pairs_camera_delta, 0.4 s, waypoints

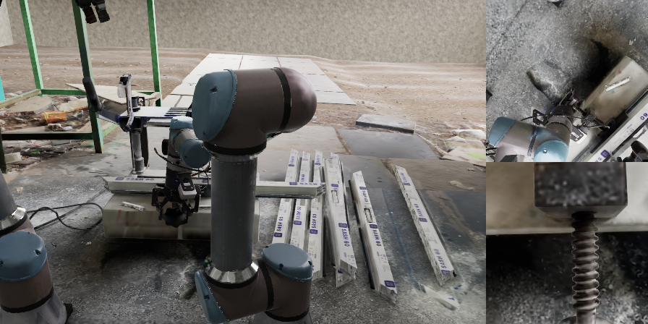R -213 178 1240, -15 93 33, 99 15 2, 76. L -351 -340 981, 23 86 45, -60 -24 76, 87. Camera 772, 1 -93 -37

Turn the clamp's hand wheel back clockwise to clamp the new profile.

R: position x=+1 y=-2 z=+1 rotation rx=+0.0 ry=-1.0 rz=+2.5 grip=-1 | L: position x=+0 y=+0 z=+0 grip=+1
